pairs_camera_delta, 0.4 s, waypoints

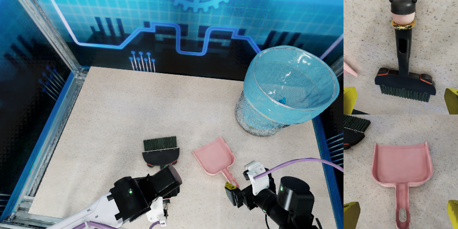R 225 209 606, -33 -26 91, 89 -41 21, 87. L -41 228 628, 17 15 97, -97 20 14, 86. Camera 763, -1 -45 -89

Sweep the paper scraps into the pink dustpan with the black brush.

R: position x=+2 y=+15 z=-25 rotation rx=-4.6 ry=-0.3 rz=+0.2 grip=+6 | L: position x=-15 y=-4 z=-32 rotation rx=-0.9 ry=-1.3 rz=+0.2 grip=+7
